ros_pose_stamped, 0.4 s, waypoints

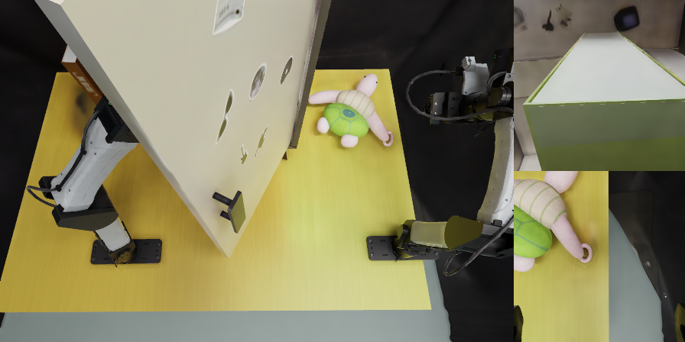R 278 -440 306, 48 2 -88, 1 -100 -2, 98. L 330 118 570, 99 -15 0, -15 -99 -2, 37. Camera -154 16 1014, 37 0 -93, -1 -100 -1
right_pose: {position: {x: 0.2776, y: -0.4397, z: 0.3061}, orientation: {x: -0.969, y: 0.000, z: -0.248, w: 0.011}}
right_gripper: {position: 0.0981}
left_pose: {position: {x: 0.3299, y: 0.1185, z: 0.5704}, orientation: {x: 0.705, y: -0.060, z: 0.705, w: 0.049}}
left_gripper: {position: 0.0374}

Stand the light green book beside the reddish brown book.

right_pose: {position: {x: 0.2775, y: -0.4396, z: 0.3061}, orientation: {x: -0.969, y: 0.000, z: -0.248, w: 0.011}}
right_gripper: {position: 0.0982}
left_pose: {position: {x: 0.3466, y: 0.1205, z: 0.5602}, orientation: {x: 0.701, y: -0.052, z: 0.710, w: 0.057}}
left_gripper: {position: 0.0000}
